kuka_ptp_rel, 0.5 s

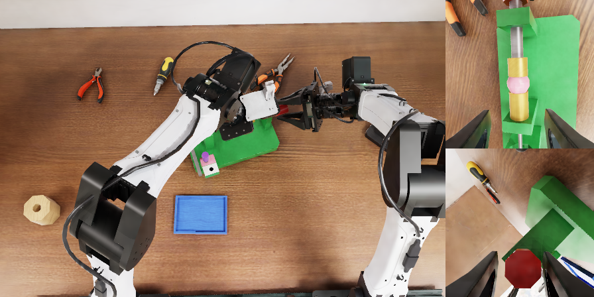R joints -1 125 81 -27 -63 59, 444 -112 84, 17 89 -43, -68 -22 -70, 37. L joints -32 116 96 -49 2 43, 400 -4 129, 29 -22 -93, -94 -27 -23, 42. Camera 39 34 883, 36 0 -93, -2 -100 -1

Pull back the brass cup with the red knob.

R: GRIP(37.6)
L: PTP_REL {A1 -0.71, A2 0.92, A3 0.72, A4 0.51, A5 -0.74, A6 -0.66}
L: GRIP(42.2)
